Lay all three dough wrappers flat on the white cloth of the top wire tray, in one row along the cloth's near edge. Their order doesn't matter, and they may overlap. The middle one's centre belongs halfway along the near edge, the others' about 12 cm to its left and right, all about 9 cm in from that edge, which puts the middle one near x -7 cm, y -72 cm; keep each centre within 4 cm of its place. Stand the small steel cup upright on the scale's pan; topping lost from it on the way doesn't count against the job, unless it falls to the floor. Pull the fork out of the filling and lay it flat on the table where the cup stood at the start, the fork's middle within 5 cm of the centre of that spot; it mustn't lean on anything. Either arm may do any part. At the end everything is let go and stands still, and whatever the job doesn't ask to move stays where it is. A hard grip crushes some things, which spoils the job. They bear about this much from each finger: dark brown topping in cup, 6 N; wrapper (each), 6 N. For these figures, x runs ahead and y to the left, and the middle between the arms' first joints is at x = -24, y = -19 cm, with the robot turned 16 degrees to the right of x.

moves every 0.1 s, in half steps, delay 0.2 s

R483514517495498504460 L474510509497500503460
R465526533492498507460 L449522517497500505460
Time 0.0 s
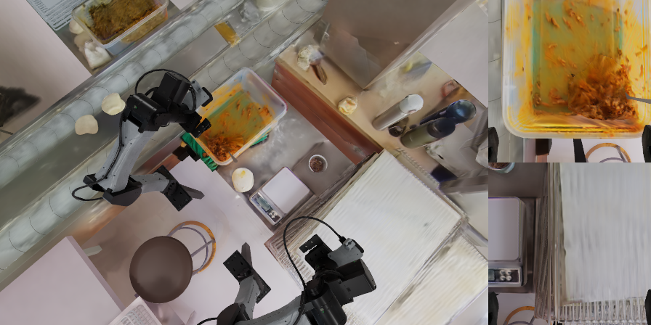C579 R565683217529590531568504427098 L462680326531590532568502427098

R451540547489498509460 L427532523494502508460
R447542549489500512468 L425536517491506508469
R451538545489504509477 L428530512492510507478
R456538544489506509492 L430532508491514505493
R455544546488506510500 L431536506490514506500
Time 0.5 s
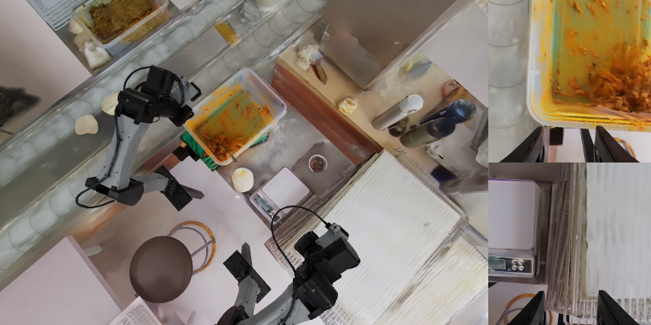C579 R556689224522594528572503431032 L450684332525592531572504431032

R457546548486506512500 L431538506488514505500
R455546549486506512500 L434540509487514506500
R454544548487506509500 L434542509487514506500
R453546546487506509500 L434540509487514506500
R453546546487506509500 L434540509487514503500
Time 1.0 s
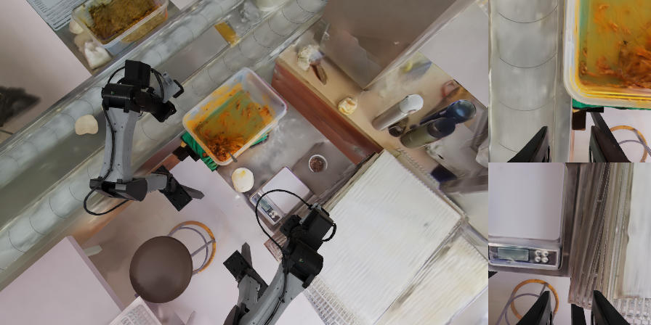C579 R546696235514597520574503433028 L434689337520594528571506430028

R454546548488506510500 L433538511487512503500
R454544550488504510500 L435540511487512503500
R454544550488504510500 L435538511489512502500
R451540553489504509500 L434536515490510503500
R450536556491502508500 L431534518490510503500
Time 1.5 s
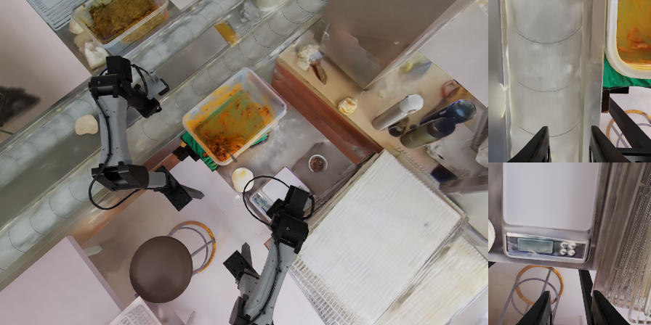C579 R535705244507599510575502434028 L418697341515596522570505428028

R450532559494502508500 L430532520491510505500
R450536559495502510500 L426528521495508507500
R449540557494502511500 L423526521495508507500
R449544557495502510500 L422526523494508508500
R449544557495500510500 L422526525494508508500
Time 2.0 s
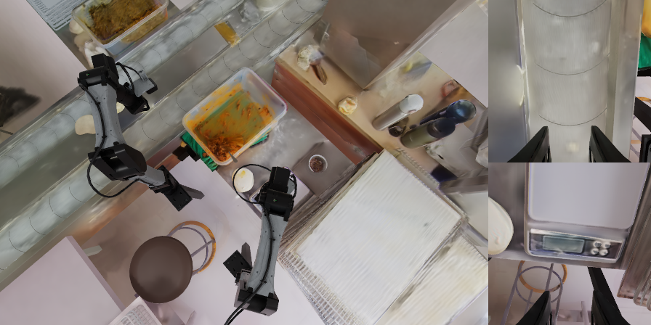C579 R525714253501600502576500435028 L403704346513598517568504427028

R451548553497500508500 L422528523492508509500
R452552552498500507500 L422528520492506509500
R455558546 L421528518492506509500
R458564544500500503500 L421530518491504508500
R463572540500498503500 L421532518491504508500
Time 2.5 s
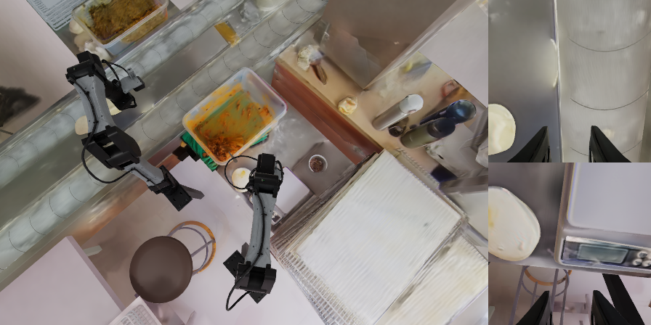C579 R516724262497600497577500437028 L387711352507599513567505426028

R463580534 L421532518490504506500
R476560524 L422532517490504506500
R483536514 L424532516490504506500
R491514508 L430530510488504505500
R493508501 L439528505488504505500
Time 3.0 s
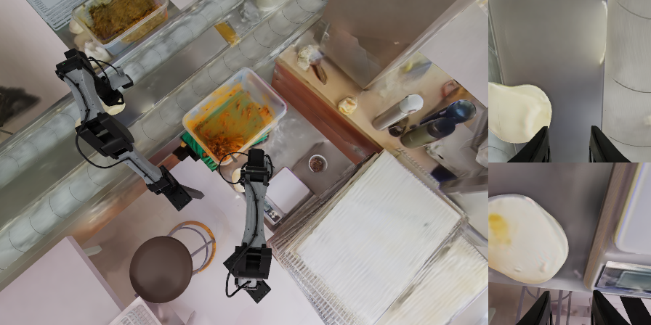C579 R510736269496600496578501438028 L371717358501599510566507425028

R493508498 L450524501489504502500
R493508495 L474516491489504499500
R493508495 L480514489489502499500
R493508495 L484512487487502498500
R496506495 L481514490489500496500
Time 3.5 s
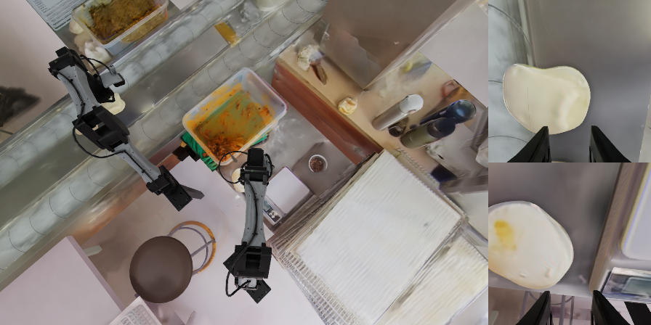C579 R510736270496600498578502437028 L359721363496600509564509424028

R499506498 L481518487489500496500
R500502497 L486518483488500495500
L488516484488500495500
L488512486489500496500
L490514485489500496500
